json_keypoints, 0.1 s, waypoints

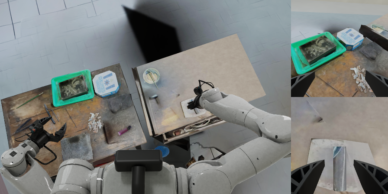R 386 -294 62, 25 11 -96, 40 -92 0, 48. L 260 404 196, 75 -34 -57, -38 -92 4, 90. Camera 39 -23 1246, 31 1 -95, 0 -100 -1
{"right": {"points": [355.4, -307.0, 177.1, 372.2, -262.7, 61.7, 399.4, -325.1, 61.8]}, "left": {"points": [169.4, 444.7, 264.5, 238.6, 353.6, 198.7, 280.7, 455.0, 194.3]}}

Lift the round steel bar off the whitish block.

{"right": {"points": [352.7, -309.0, 141.2, 369.6, -265.2, 25.7, 396.6, -327.1, 25.9]}}
